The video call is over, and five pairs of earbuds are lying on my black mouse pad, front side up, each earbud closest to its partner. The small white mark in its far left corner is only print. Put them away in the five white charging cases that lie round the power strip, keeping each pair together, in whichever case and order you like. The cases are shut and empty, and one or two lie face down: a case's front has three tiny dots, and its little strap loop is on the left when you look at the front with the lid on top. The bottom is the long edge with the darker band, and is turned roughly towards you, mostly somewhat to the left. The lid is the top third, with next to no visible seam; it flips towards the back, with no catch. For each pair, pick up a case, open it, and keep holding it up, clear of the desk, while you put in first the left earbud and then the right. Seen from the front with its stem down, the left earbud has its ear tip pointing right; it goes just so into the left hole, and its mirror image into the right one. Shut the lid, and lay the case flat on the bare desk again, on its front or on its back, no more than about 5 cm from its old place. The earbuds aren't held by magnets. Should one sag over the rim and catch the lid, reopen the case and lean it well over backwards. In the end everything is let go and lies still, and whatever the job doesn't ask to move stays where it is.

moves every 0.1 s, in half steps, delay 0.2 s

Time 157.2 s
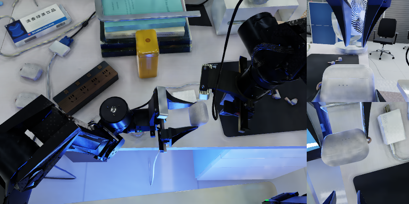C564 R545639309475597499526507596023 L530648312599493511511491401059

R517486496483562506500 L475512571465456522490
R515484496483564506500 L467520574463452526490
R514484498483564506500 L455528569462448528490
R513486496483564506500 L446532562464446530490
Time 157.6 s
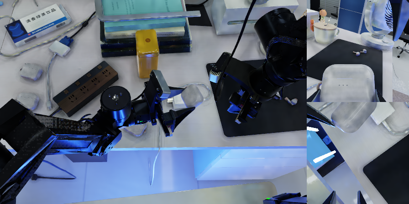C564 R550636309474597500561516578023 L525650325592512538540475412059

R513488496483564506500 L433538550468446534490
R511488495483564506500 L422540541469446539490
R511488495481564506500 L412540527473448539490
R511488495481564506500 L405538517475450539490
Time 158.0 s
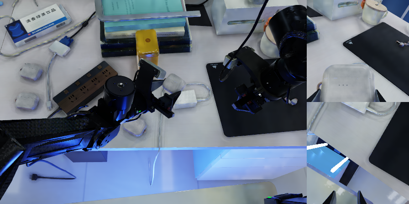C564 R553634309473596501586524546023 L513657335568541561573472438059

R511488495483562506500 L405538506481456540490
R509490495483562506500 L407536499485460538490
R509490495483564506500 L420536494490468533490
R509490495481564506500 L433536492493474527490
